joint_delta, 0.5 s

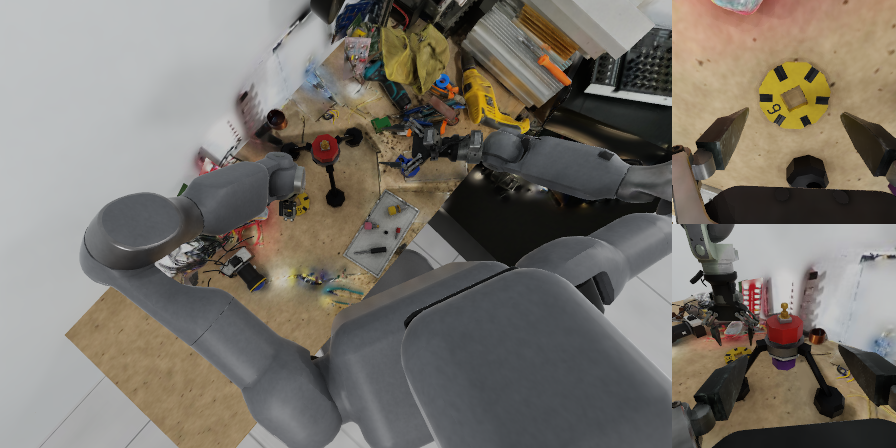R joints -50 11 -21 107 51 25 -22, 414 -142 199, 48 85 -23, 88 -46 11, 88. L joints -45 -68 113 -101 145 -24 -37, 400 131 48, -1 0 -100, 87 -50 0, 87. Camera 172 95 1094, 11 -5 -99, -39 -92 0

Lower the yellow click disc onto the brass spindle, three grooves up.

R500500500500500500500499 L523488503514505496512501
